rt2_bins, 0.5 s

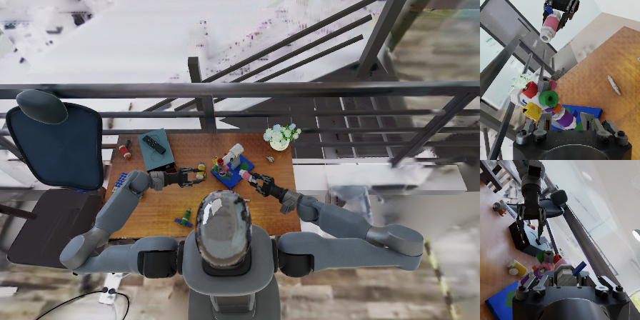R 377 -85 238, 59 79 -15, 54 -25 80, 34. L 425 131 154, 24 -90 -35, -74 6 -67, 44. Camera -157 -35 1370, 48 -1 -88, -2 -100 0

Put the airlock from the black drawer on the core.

0 128 132 113 85 71 132 255 128 128 128 128 128 128 142
